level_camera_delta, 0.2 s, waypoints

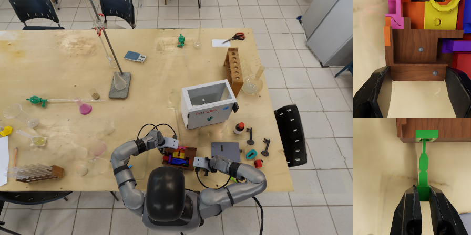R 137 1000 193, -27 96 4, 18 1 98, 11. L -65 989 298, 26 96 -5, -17 -1 -99, 53. Camera 1024, -1 90 44, 100 1 0

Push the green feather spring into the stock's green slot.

R479500505500501499489 L500500499500501499487
